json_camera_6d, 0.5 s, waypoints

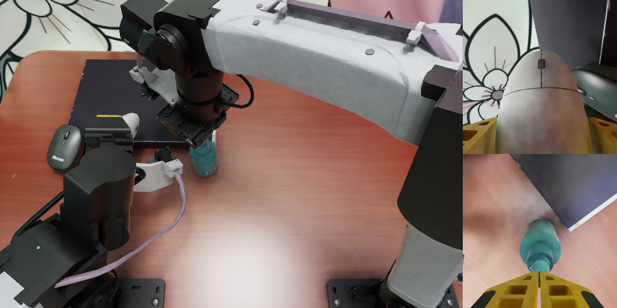R -53 -35 527, -10 37 92, 62 -70 35, 0. L -192 -22 529, -21 -64 74, -16 77 62, 60. Camera 581, -1 -46 -89
{"right": {"position": [-0.053, -0.035, 0.527], "rotation": [-0.774, -0.612, 0.162, 0.624, -0.697, 0.352], "gripper": 0.000}, "left": {"position": [-0.192, -0.022, 0.529], "rotation": [0.965, -0.016, 0.263, -0.157, 0.767, 0.622], "gripper": 0.060}}

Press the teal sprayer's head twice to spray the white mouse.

{"right": {"position": [-0.053, -0.044, 0.509], "rotation": [-0.773, -0.616, 0.152, 0.624, -0.695, 0.357], "gripper": 0.000}, "left": {"position": [-0.166, -0.025, 0.526], "rotation": [0.986, 0.137, -0.094, -0.058, 0.815, 0.577], "gripper": 0.054}}
